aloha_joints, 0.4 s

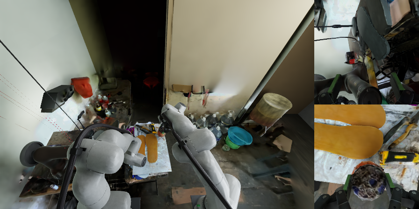R joints 52 38 -42 -103 64 113 -125, 583 -18 117, -14 50 -85, 96 27 0, 59. L joints -2 7 -14 -161 97 114 -77, 388 401 108, 43 81 -40, -14 -37 -92, 86. Camera -114 42 1160, 71 -2 -71, -3 -100 -1
[-0.036, 0.119, -0.253, -2.806, 1.688, 1.982, -1.349, 1.00, 0.912, 0.671, -0.733, -1.790, 1.119, 1.971, -2.181, 0.69]

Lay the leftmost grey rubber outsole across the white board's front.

[0.009, 0.212, -0.198, -2.745, 1.831, 1.988, -1.416, 1.00, 0.912, 0.671, -0.733, -1.790, 1.119, 1.971, -2.181, 0.23]
